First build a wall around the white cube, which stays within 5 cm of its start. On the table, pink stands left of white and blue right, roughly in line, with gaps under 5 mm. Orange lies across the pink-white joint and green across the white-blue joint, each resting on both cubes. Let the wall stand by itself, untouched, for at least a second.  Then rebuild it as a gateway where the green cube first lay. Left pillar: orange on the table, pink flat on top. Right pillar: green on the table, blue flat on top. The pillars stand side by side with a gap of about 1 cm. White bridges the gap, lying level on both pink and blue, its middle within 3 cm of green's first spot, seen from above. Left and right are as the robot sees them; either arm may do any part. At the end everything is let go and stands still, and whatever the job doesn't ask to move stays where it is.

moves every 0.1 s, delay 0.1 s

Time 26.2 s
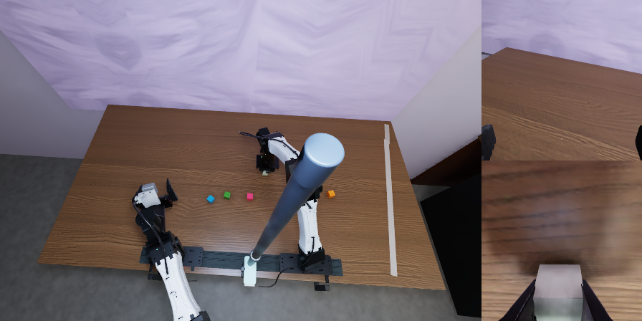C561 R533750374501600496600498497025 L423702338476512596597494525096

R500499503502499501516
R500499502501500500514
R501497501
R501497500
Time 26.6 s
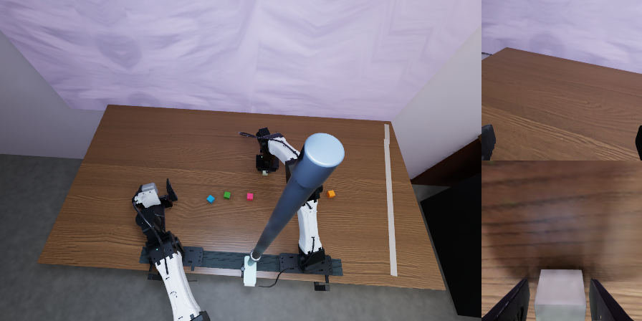C561 R533751375501600497600499499039 L423702338476512596597494525096

R501497500
R500494503501500500513
R499490505503500501513
R498478506503500501507
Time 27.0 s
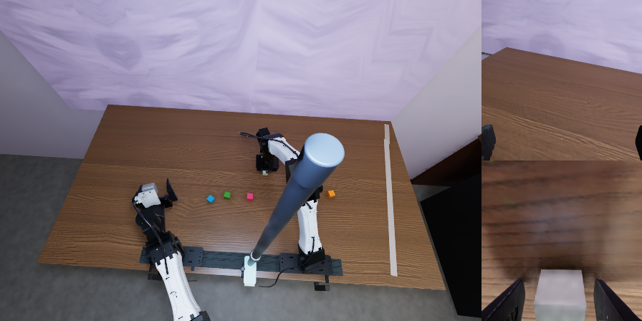C561 R533751375501600497600499499048 L423702338476512596597494525096

R498466507503500501500
R492460502503497501500
R487460496502495501500
R478471482499490500500
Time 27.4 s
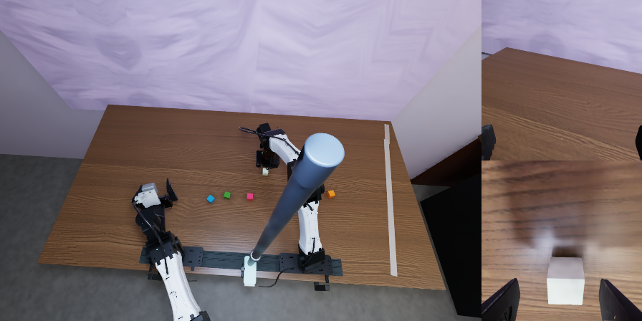C561 R532743377500600501600500499051 L423702338476512596597494525096

R468482473497485499500
R471491474497486499500
R470496473497485499500
R472498472497485498500
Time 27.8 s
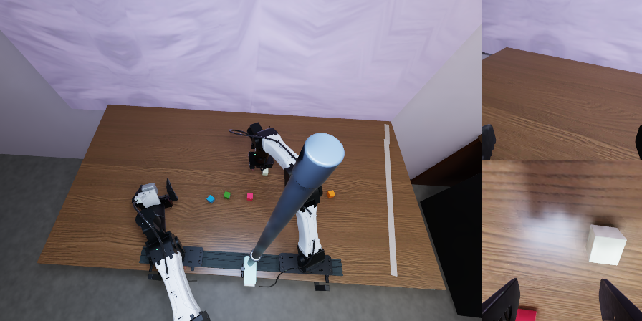C561 R522737371500600501599500513051 L423702338476512596597494525096

R472499470497484498500
R468500468497482498500
R467500468497482499500
R470500471498483499500
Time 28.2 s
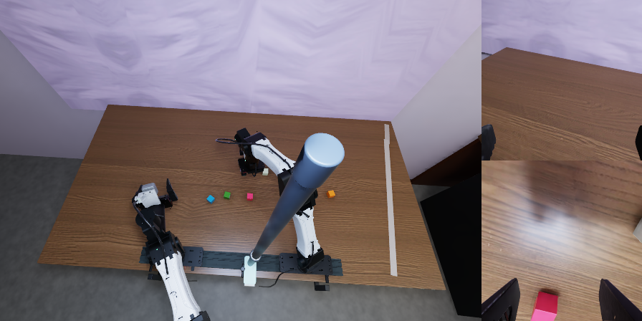C561 R512737364501600500596499529051 L423702338476512596597494525096

R469500471498483499500
R467500471498482499500
R468500473499483499500
R466500473499483499500
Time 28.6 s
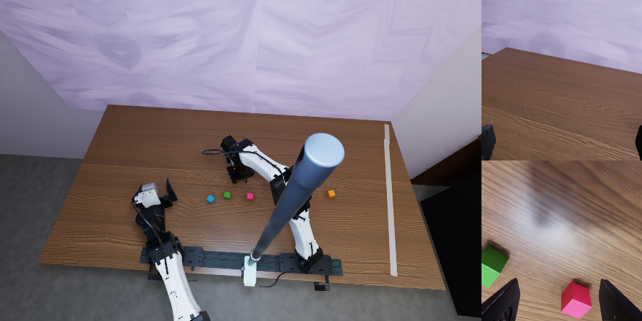C561 R501737355501600499589499546051 L423702338476512596597494525096

R464500475499483500500
R466501478499483500500
R466506477498483499500
R470511476497484497500
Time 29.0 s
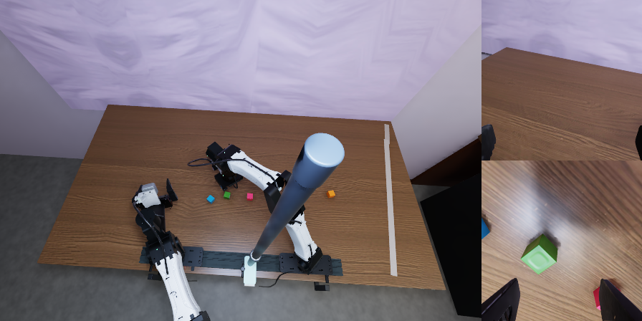C561 R489733348499600502579500562051 L423702338476512596597494525096

R473515477496485496500
R481515481496489496500
R485514484497491496500
R488513487497492496500
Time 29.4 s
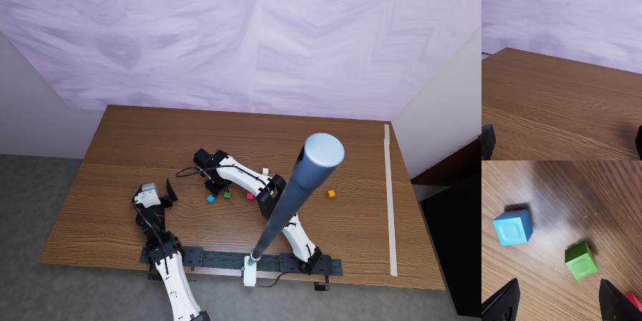C561 R480734343499600502569499572051 L423702338476512596597494525096

R488512488497493497500
R489513489497493497500
R492514490497494496500
R493514491497495496500
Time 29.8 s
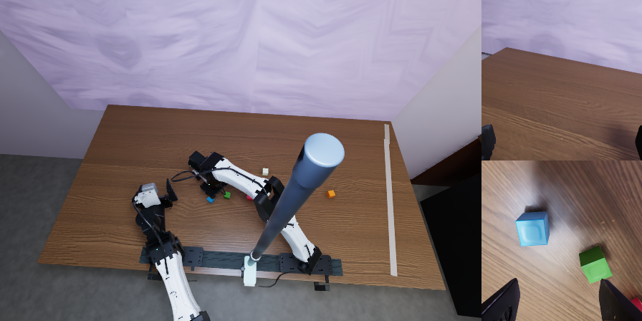C561 R477733340499600502564499577051 L423702338476512596597494525096

R493514491497496496500
R493514490497496497500
R493514491497496497500
R495514493497497497500
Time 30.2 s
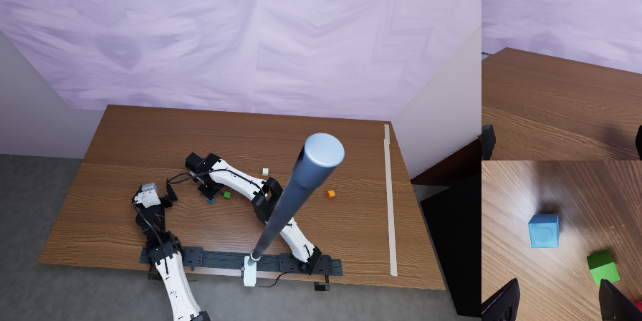C561 R474733339499600502561499579051 L423702338476512596597494525096

R496514494497498497500
R498514495497498497500
R499514495497498497500
R499514495497499497500
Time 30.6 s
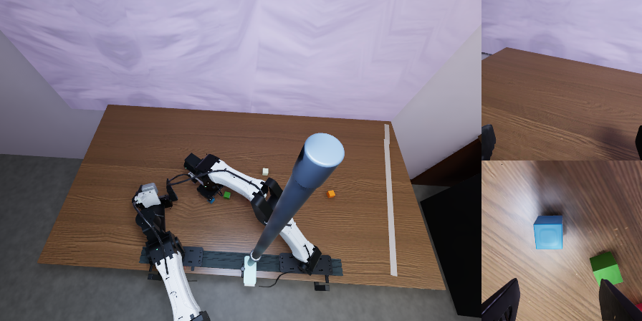C561 R474733339499600502560499580051 L423702338476512596597494525096

R499514495497499497500
R499512495497499497500
R499508496
R499502498
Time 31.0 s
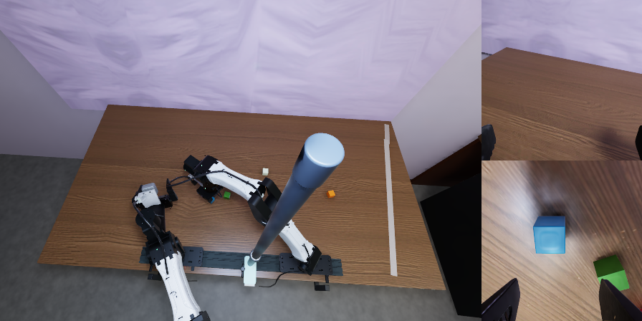C561 R474737338502600500559499581051 L423702338476512596597494525096

hold
R499498500
hold
hold
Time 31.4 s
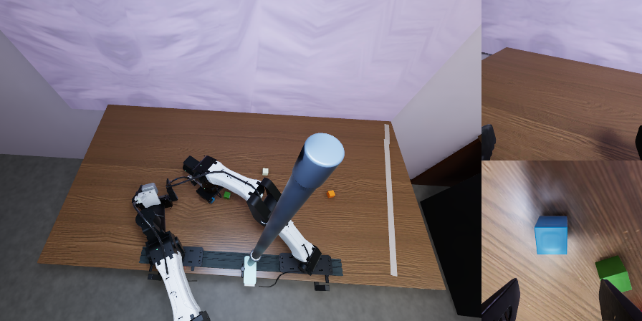C561 R473737338502600499559499581051 L423702338476512596597494525096

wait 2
R498503500
R497507499
R494517499500501500500
R491527498
R491534499
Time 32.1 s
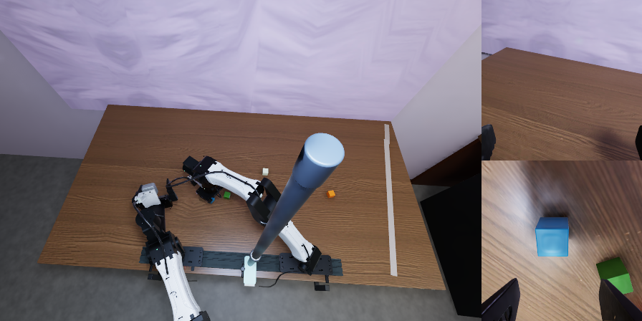C561 R473739337503600499559499581051 L423702338476512596597494525096

R494536499
R498530500500503501494
R499524501501503501494
R498515501
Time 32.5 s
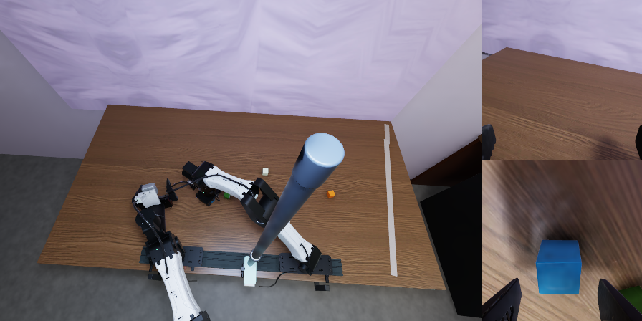C561 R471747337503600499558499581048 L423702338476512596597494525096

R498510502
R499509501
R501509500
R502508499500502499488
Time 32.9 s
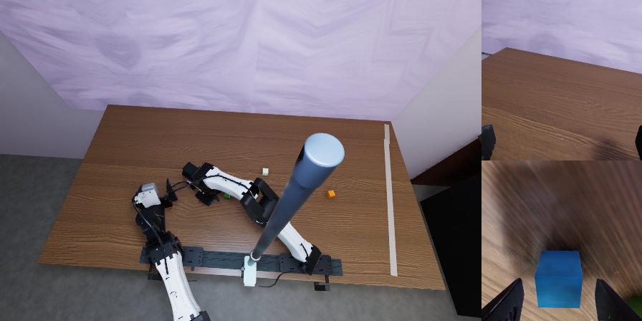C561 R471748337502600500559499581046 L423702338476512596597494525096

R502508499499502499488
R502507499499501499493
R502506499
R501503499
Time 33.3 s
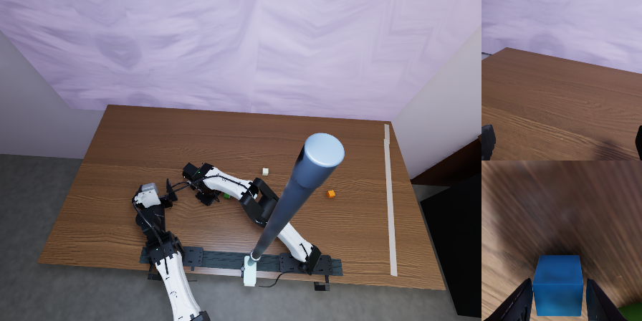C561 R471750337502600500560499580035 L423702338476512596597494525096

hold
R500499500500500500466
R500499500500500500466
R500499500500500500477
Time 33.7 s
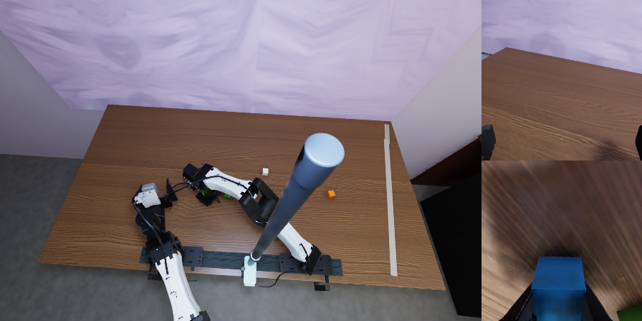C561 R471750337502600499560499580024 L423702338476512596597494525096

R500499500500500500477
R500499500500500500477
R498495502501500501490
R496491503502500502490
R492479506503500505490
R488468509504500507490
R496456512504498507490
R505446515504496506490
R522449517503494504490
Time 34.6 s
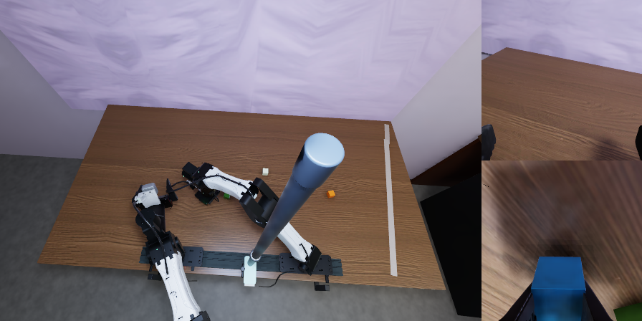C561 R470748338501600500559499580025 L423702338476512596597494525096

R533453520503492502490
R537463520502491501490
R541475518500489499490
R542482516500487498490
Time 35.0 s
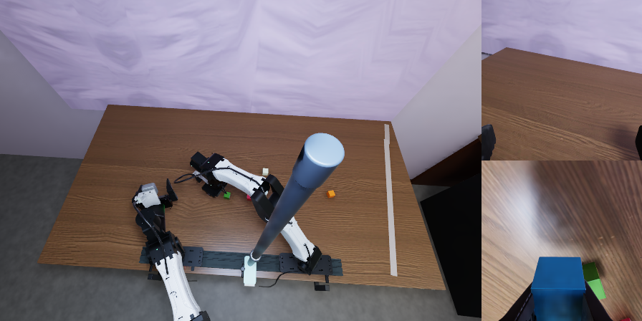C561 R479739343500600501556499583025 L423702338476512596597494525096

R544484516500486498490
R534482513500488500490
R532480516502488501490
R533480519502487502490
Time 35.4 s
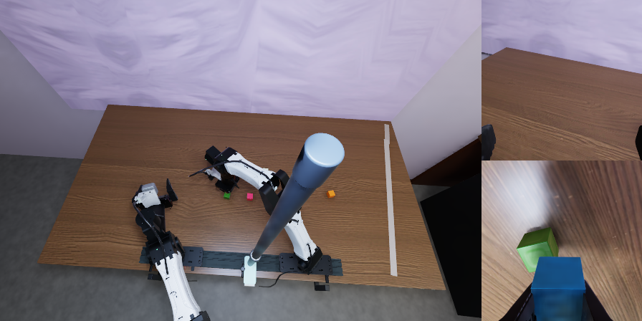C561 R492739347503600497548501588025 L423702338476512596597494525096

R538482521502486502490
R530482519503488502490
R530482521503487503490
R531482522504486503490
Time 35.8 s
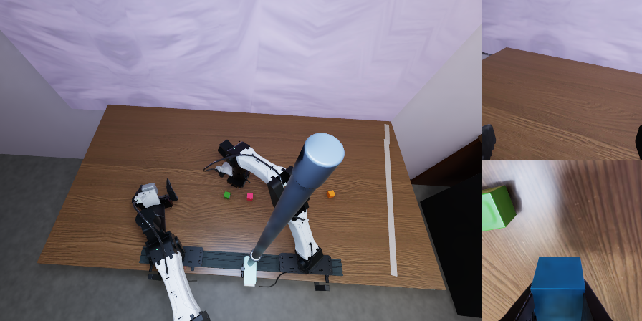C561 R503738352504600496541502591025 L423702338476512596597494525096

R535483524504485503490
R529483520504487503490
R530483523504487503490
R531483523504486503490
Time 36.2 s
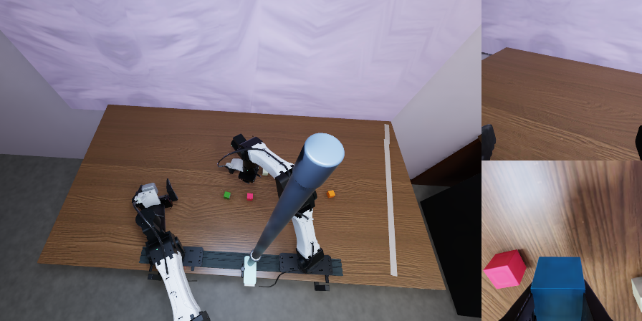C561 R514738358503600496532503595025 L423702338476512596597494525096

R536483524504485502490
R529483520504487502490
R531483521504487502490
R531483522504486502490
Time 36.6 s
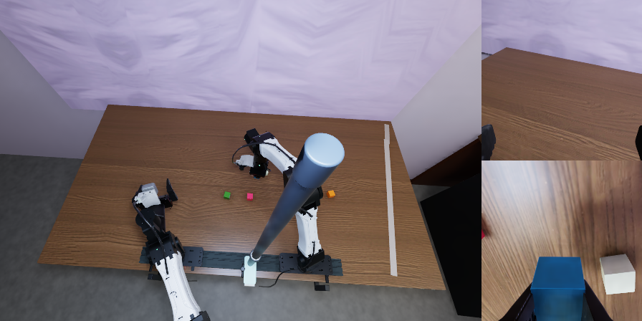C561 R524738363503600495523504597025 L423702338476512596597494525096

R532483523504486502490
R526483521505488502490
R523487518504489501490
R519490514503490501490
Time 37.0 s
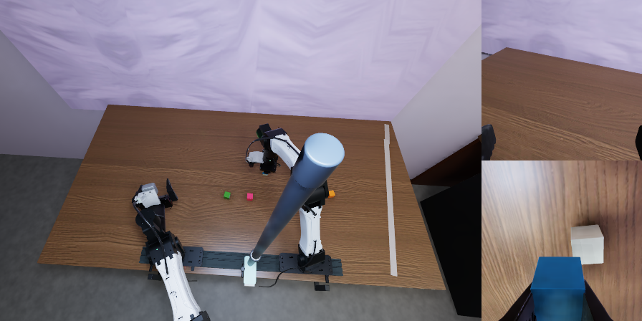C561 R534737369501600497514503599025 L423702338476512596597494525096

R516491514503491500490
R513493513503492500490
R512495512502493500490
R512497510502495500490
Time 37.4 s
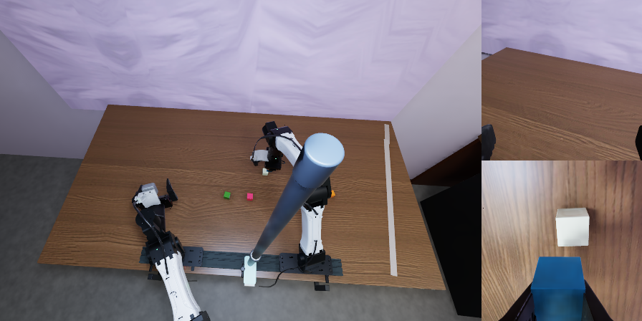C561 R538736371501600498507502600025 L423702338476512596597494525096

R511499510501496500490
R510499509501496500490
R510500509501496500490
R508499508501497500490
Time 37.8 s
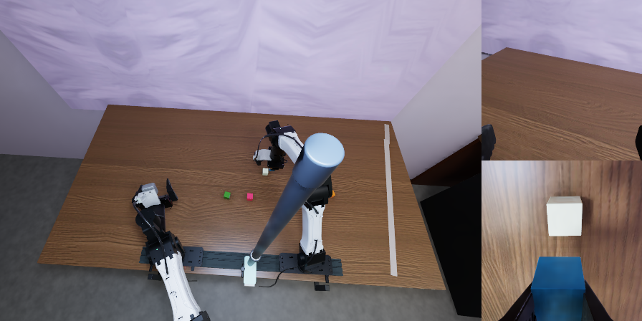C561 R541737373501600498504502600025 L423702338476512596597494525096

R506497507502497500490
R503496506502498500490
R503496505
R503496505
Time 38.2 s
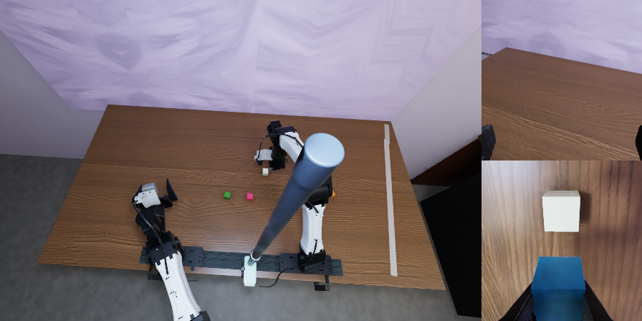C561 R542738373501600498502502600025 L423702338476512596597494525096

R503496504
R503496504
R502496503
R502497502
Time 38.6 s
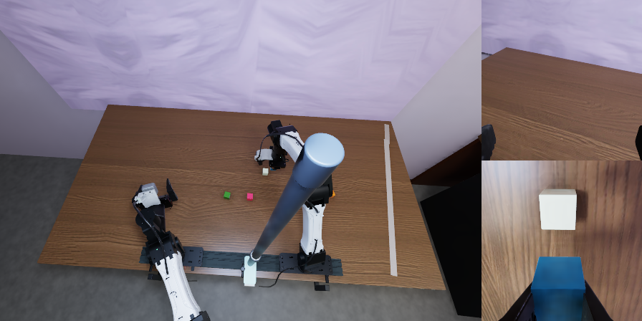C561 R542738374500600499501501600025 L423702338476512596597494525096

R501498501
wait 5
R501503497
R502506495
R502516495
R502525496501501500490
